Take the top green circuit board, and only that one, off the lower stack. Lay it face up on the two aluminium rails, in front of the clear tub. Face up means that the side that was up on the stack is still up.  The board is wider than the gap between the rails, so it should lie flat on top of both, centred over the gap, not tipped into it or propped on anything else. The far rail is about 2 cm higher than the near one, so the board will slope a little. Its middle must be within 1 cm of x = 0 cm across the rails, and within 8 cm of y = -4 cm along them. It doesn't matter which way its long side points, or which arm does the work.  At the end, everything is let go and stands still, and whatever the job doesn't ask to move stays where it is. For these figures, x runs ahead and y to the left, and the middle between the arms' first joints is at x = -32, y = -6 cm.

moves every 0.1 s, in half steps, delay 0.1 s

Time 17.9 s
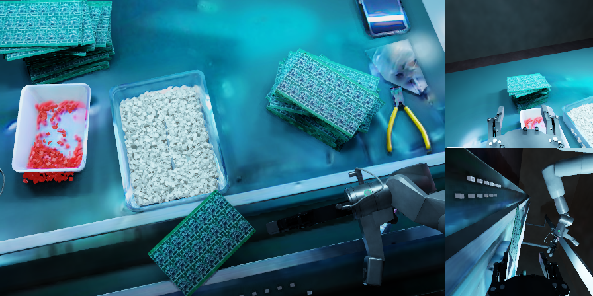C569 R522714293404517477486402486056e622666250 L397671337505524597600503494071e417694204

R525432508
R510478503e512474502
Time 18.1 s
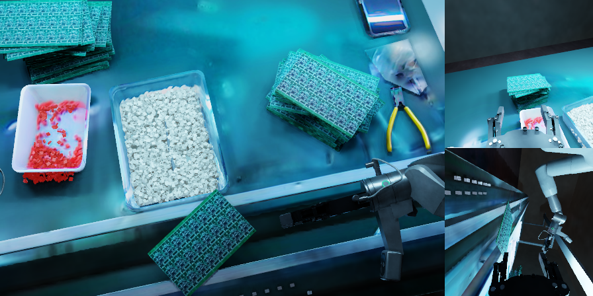C569 R526705294404517477486402485056e626661249 L397671337505524597600503494071e417694204

Re503488505
hold
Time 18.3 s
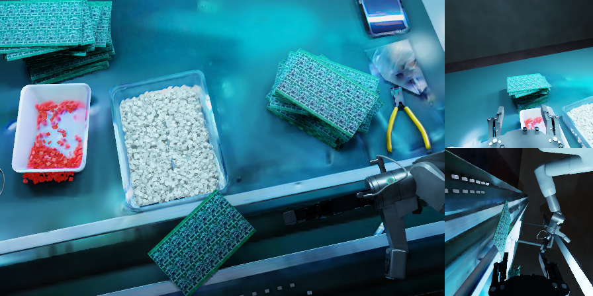C569 R527704294404518477486402485056e626659249 L397671337505524597600503494071e417694204

hold
hold
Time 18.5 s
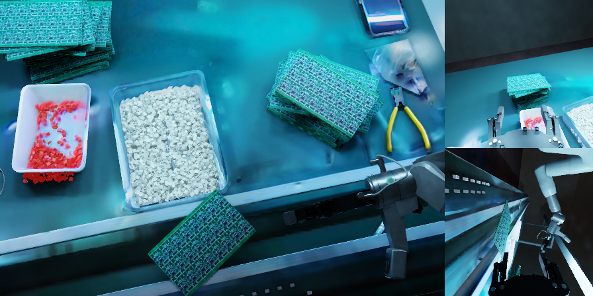C569 R527704294404518477486402485056e627659250 L397671337505524597600503494071e417694204

hold
hold
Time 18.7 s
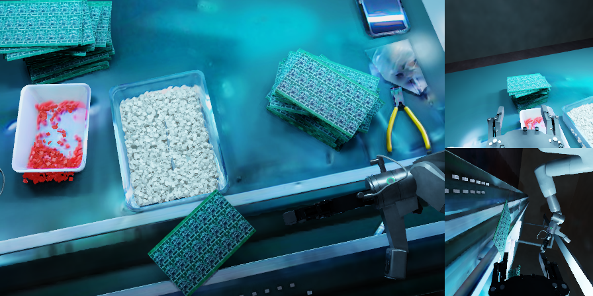C569 R527704294404518477486402485056e627658250 L397671337505524597600503494071e417694204

hold
hold
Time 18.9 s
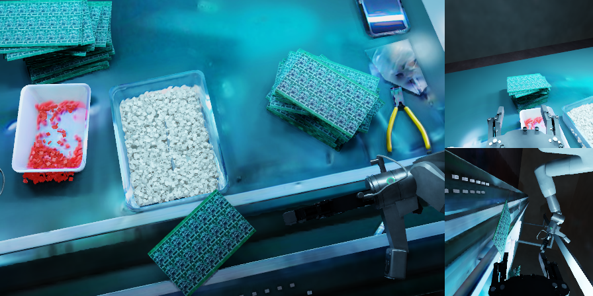C569 R527704294404518477486402485056e627658250 L397671337505524597600503494071e417694204

hold
hold
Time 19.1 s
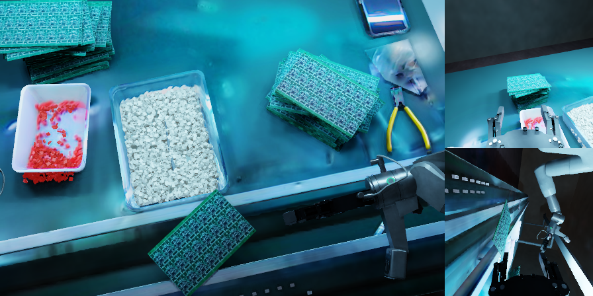C569 R527704294404518477486402485056e627658250 L397671337505524597600503494071e417694204

hold
hold
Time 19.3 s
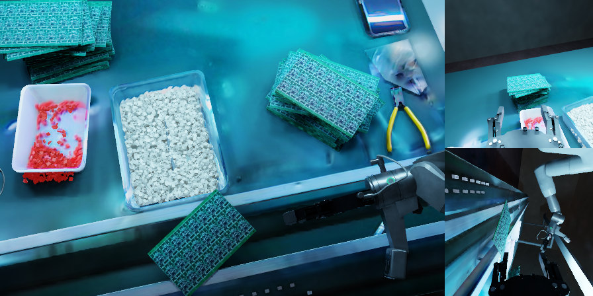C569 R527704294404518477486402485056e627658250 L397671337505524597600503494071e417694204

hold
hold
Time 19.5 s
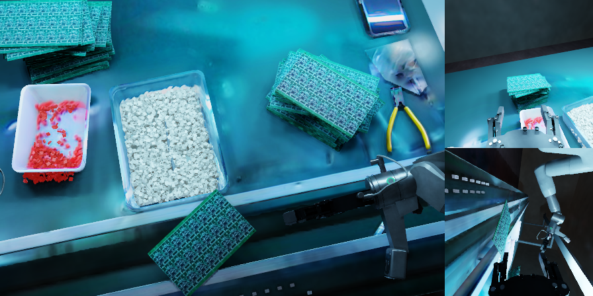C569 R527704294404518477486402485056e627658250 L397671337505524597600503494071e417694204

hold
hold
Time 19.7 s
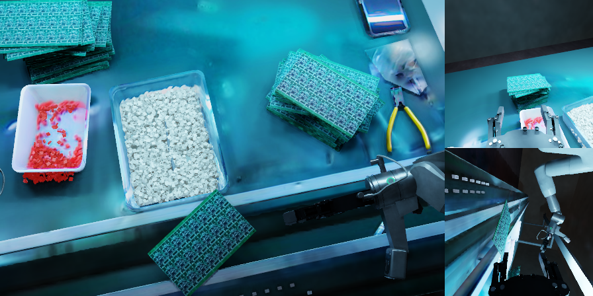C569 R527704294404518477486402485056e627658250 L397671337505524597600503494071e417694204

hold
hold
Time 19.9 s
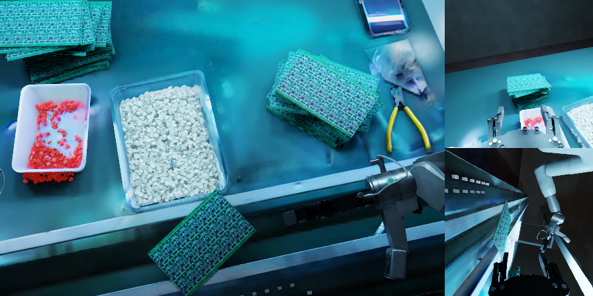C569 R527704294404518477486402485056e627658250 L397671337505524597600503494071e417694204

done
